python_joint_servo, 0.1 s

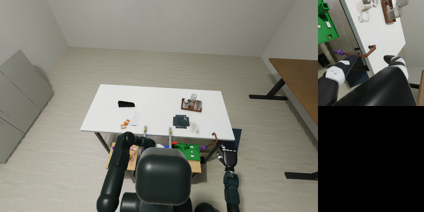R joints 9 -41 -21 -26 -52 12 7, 397 -411 170, 82 15 -55, 56 -32 76, 44, tips 10 64 189, 25 126 188, 7 87 132, -14 98 127, -34 112 121. L joints -86 12 -130 22 18 -11 13, 384 35 -94, -21 18 -96, 21 -95 -22, 38, tips 10 96 186, 0 139 195, 15 94 146, 37 102 140, 57 114 132. Camera -41 1 1134, 62 4 -78, 10 -99 2
right.servo_j([0.158, -0.709, -0.358, -0.459, -0.901, 0.201, 0.114])
right.gripper.move(0.044)
right.move_thumb(0.010, 0.064, 0.189)
right.move_index(0.025, 0.126, 0.188)
right.move_middle(0.007, 0.087, 0.132)
right.move_ring(-0.014, 0.098, 0.127)
right.move_little(-0.034, 0.112, 0.121)
left.servo_j([-1.498, 0.216, -2.272, 0.383, 0.318, -0.196, 0.225])
left.gripper.move(0.038)
left.move_thumb(0.010, 0.096, 0.186)
left.move_index(0.000, 0.139, 0.195)
left.move_middle(0.015, 0.094, 0.146)
left.move_ring(0.037, 0.102, 0.140)
left.move_little(0.057, 0.114, 0.132)

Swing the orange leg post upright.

right.gripper.move(0.048)
right.move_thumb(0.010, 0.065, 0.189)
left.servo_j([-1.492, 0.217, -2.275, 0.374, 0.319, -0.188, 0.225])
left.gripper.move(0.020)
